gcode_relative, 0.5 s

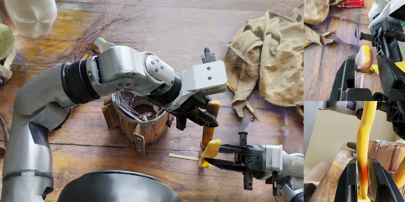R 177 -116 122, 0 97 26, 99 -3 13, 14. L 238 -114 161, -10 -73 -68, -98 -5 19, 26. Camera 4 -24 754, 39 3 -92, 9 -100 0

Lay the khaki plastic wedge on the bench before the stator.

T1 G91 G1 X-3.3 Y9.0 Z15.3 A-0.1 B1.3 C-0.3 S0.0
T2 G91 G1 X-8.2 Y9.6 Z16.2 A-0.7 B-2.1 C-0.4 S26.0
